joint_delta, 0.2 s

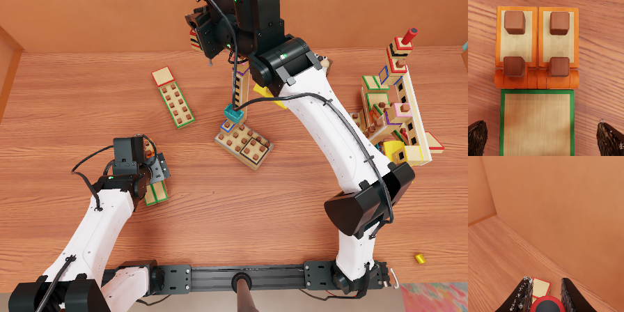R joints 31 120 127 -25 -15 -4, 508 101 381, 67 69 -29, 72 -70 0, 17. L joints 1 76 37 -24 -7 -15, 294 274 65, 46 12 -88, 30 -95 2, 79. Camera 60 34 796, 34 -1 -94, -3 -100 0

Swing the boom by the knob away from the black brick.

R499509509498503499497 L500493507500492499501
